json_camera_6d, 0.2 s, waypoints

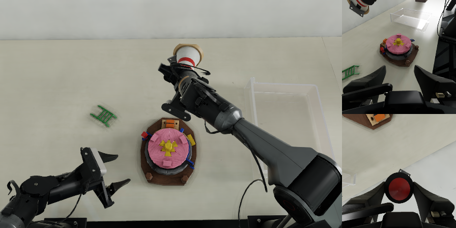R 37 -110 738, -8 -34 94, -87 -43 -23, 66. L -144 154 707, 67 -9 73, 49 79 -36, 70. Camera 834, 0 -42 -91
{"right": {"position": [0.037, -0.110, 0.738], "rotation": [-0.485, 0.834, 0.265, -0.871, -0.434, -0.230], "gripper": 0.066}, "left": {"position": [-0.144, 0.154, 0.707], "rotation": [0.550, -0.603, -0.577, 0.494, 0.793, -0.358], "gripper": 0.070}}

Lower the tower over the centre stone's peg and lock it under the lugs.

{"right": {"position": [0.037, -0.097, 0.730], "rotation": [-0.647, 0.750, 0.137, -0.754, -0.602, -0.263], "gripper": 0.054}, "left": {"position": [-0.144, 0.154, 0.709], "rotation": [0.544, -0.616, -0.569, 0.503, 0.783, -0.366], "gripper": 0.070}}
